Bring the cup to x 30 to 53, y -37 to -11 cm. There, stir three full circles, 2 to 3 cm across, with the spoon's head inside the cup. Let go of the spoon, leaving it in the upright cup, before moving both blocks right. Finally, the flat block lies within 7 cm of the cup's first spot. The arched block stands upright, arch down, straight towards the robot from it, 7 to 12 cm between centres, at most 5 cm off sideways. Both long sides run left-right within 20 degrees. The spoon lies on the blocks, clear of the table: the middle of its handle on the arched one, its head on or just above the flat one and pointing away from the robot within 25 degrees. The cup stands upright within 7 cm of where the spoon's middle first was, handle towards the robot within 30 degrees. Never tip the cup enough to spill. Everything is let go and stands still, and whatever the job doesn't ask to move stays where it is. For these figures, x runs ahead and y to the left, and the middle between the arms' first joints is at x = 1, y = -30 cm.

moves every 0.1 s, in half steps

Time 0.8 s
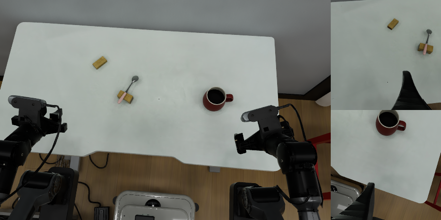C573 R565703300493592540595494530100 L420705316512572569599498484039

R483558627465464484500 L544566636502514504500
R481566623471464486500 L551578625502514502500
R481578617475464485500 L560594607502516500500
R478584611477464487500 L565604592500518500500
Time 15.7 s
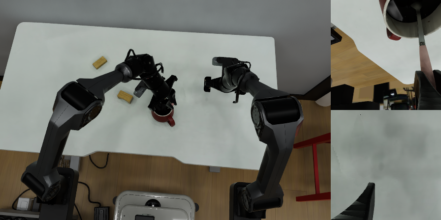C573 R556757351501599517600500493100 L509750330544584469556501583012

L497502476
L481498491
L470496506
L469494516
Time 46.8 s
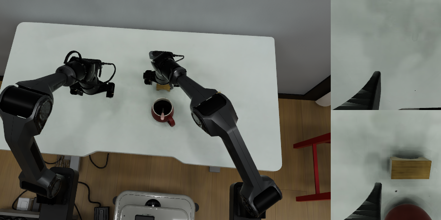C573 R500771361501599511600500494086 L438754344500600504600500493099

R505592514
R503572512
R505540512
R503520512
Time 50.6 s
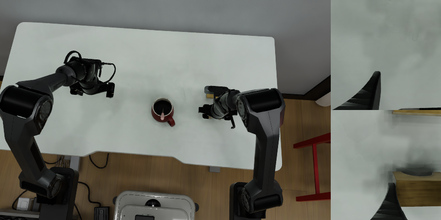C573 R552781332502600510600499494058 L438754344500600504600500493099

R496512498
R496506498
R498504498
R498504498
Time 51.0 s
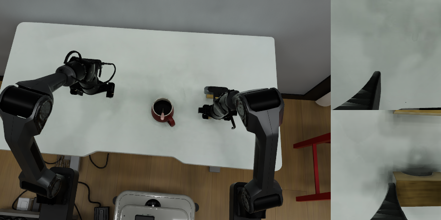C573 R552782333501599510600499494058 L438754344500600504600500493099

R498504498
R498502496
hold
hold
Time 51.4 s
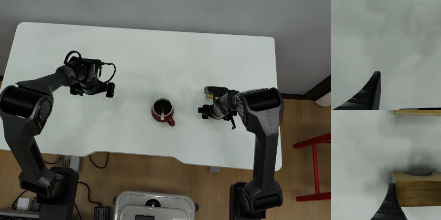C573 R552782333501599511600500494058 L438754344500600504600500493099

hold
R500500498500500500523
R502500498500500500523
R502480498500500498519
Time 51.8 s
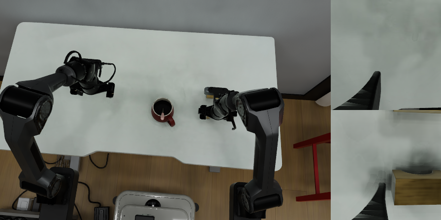C573 R552782332501599510600500494079 L438754344500600504600500493099

R500458502504502498500
R492412502502502498500
R482378499500502500500
R443372485494498500500
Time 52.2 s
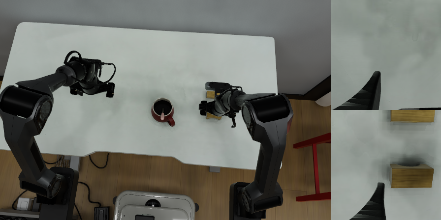C573 R550769333502599512600499493080 L438754344500600504600500493099

R408384473490498501500
R378404467488496501500
R364414468490498503500
R356426466490500503500
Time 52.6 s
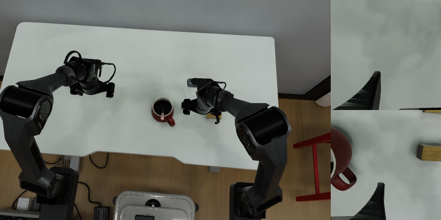C573 R531754328502600507600499497080 L438754344500600504600500493099

R352434464490500503500
R354444464488500505500
R356454462488500505500
R386470464488502503500
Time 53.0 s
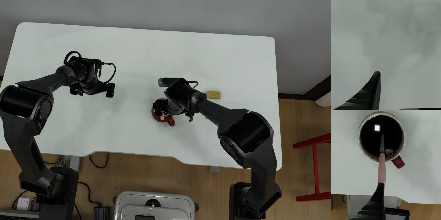C573 R507746323499600503600501499080 L438754344500600504600500493099

R412478471490502501500
R453488481492502500500
R477492489494502500500
R492494492
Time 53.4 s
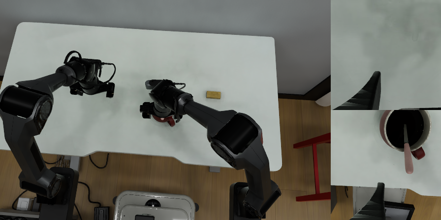C573 R499745320500600500600500500080 L438754344500600504600500493099

R494494496
R494492498
R494492498
R494494498
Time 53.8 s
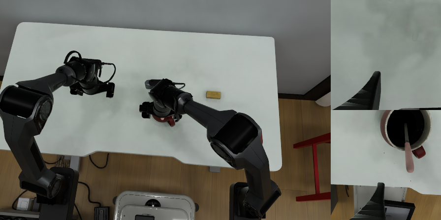C573 R499744320499600499600501499080 L438754344500600504600500493099

R496496498
hold
hold
hold
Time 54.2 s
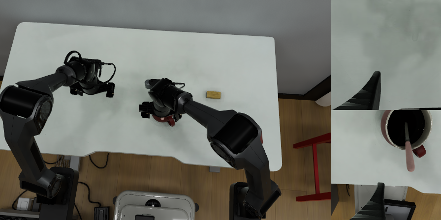C573 R499744320499600499600501498080 L438754344500600504600500493099

R502518506494502500460
R505534510488506501460
R505558510484506501475
R507574510484504501495
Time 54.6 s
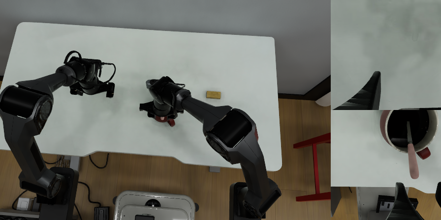C573 R499750321500600492600500495041 L438754344500600504600500493099

R502566506490502501500
R498550504
R494526506
R494510508504498504500
